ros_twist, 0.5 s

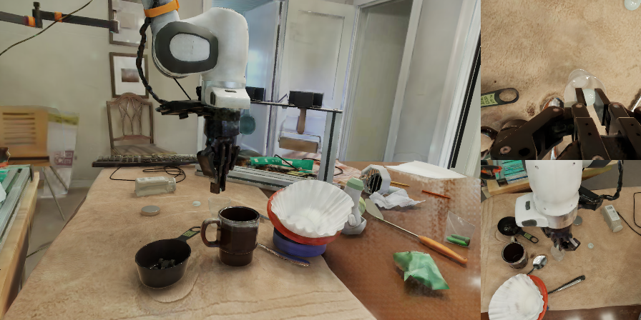R 460 -77 89, 0 0 -100, 83 56 0, 17. Camera 209 -652 295, 45 86 -22, 89 -45 7

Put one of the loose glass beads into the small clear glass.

twist: {linear: {x: -0.002, y: 0.001, z: -0.021}, angular: {x: 0.00, y: 0.00, z: 0.00}}
gripper: {position: 0.000}
